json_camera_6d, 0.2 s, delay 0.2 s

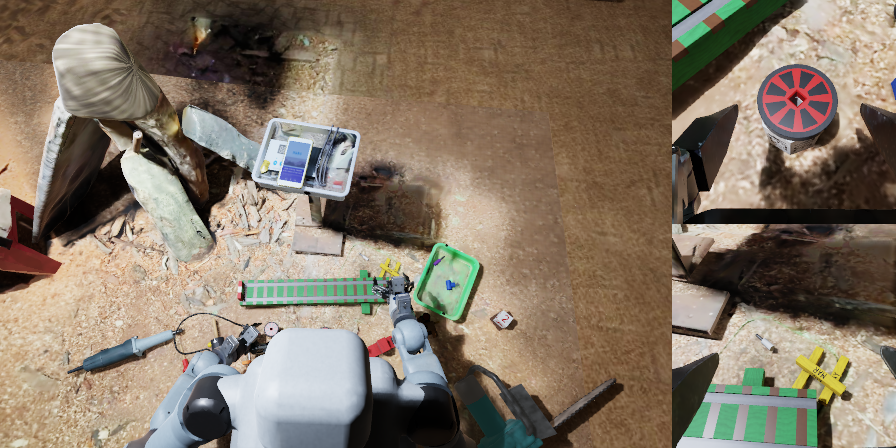R 191 182 1391, -9 -50 86, 99 -11 4, 101. L -258 406 1455, 51 -15 84, 71 63 -32, 78. Camera 1568, 0 -40 -92
{"right": {"position": [0.191, 0.182, 1.391], "rotation": [-0.069, -0.858, -0.509, 0.994, -0.105, 0.043], "gripper": 0.101}, "left": {"position": [-0.258, 0.406, 1.455], "rotation": [0.485, -0.763, -0.428, 0.707, 0.630, -0.322], "gripper": 0.078}}

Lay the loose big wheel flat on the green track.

{"right": {"position": [0.191, 0.182, 1.391], "rotation": [-0.069, -0.858, -0.509, 0.994, -0.105, 0.043], "gripper": 0.101}, "left": {"position": [-0.251, 0.404, 1.467], "rotation": [0.483, -0.765, -0.425, 0.710, 0.626, -0.321], "gripper": 0.078}}
